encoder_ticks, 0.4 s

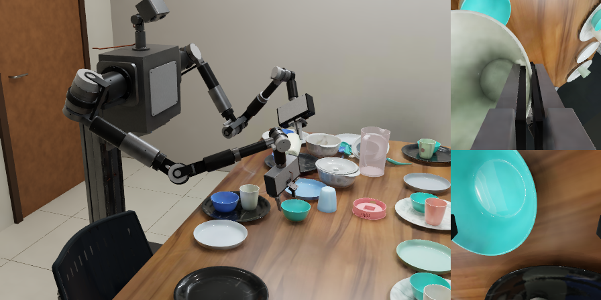R joints 151 -97 -122 -50 35 94 54, 594 -29 95, 11 26 -96, -37 -89 -28, 82. L joints -121 -89 108 -109 -42 96 -107, 591 168 284, 31 -67 -67, 82 -17 55, 2. Camera 946 -1679 907, -32 88 -34, 94 34 0
3766,948,665,1474,2447,3117,2660,82,673,1031,3276,807,1567,3143,832,2

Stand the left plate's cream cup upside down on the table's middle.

3762,947,675,1474,2449,3116,2669,82,673,1030,3276,807,1565,3141,831,0
